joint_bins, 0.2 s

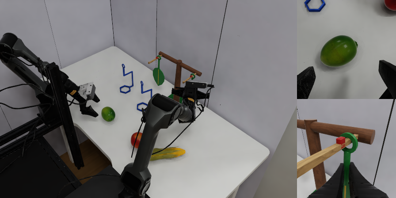R joints 10 115 -60 -32 -53 18, 507 -119 220, 82 58 -5, 58 -82 0, 9. L joints -41 60 -4 36 -1 -38, 158 170 95, 47 -43 -78, -64 -77 3, 100. Camera -341 -748 1080, 50 54 -68, 74 -68 0

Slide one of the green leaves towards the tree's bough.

128 128 128 129 128 129 0 132 129 128 123 126 136 255
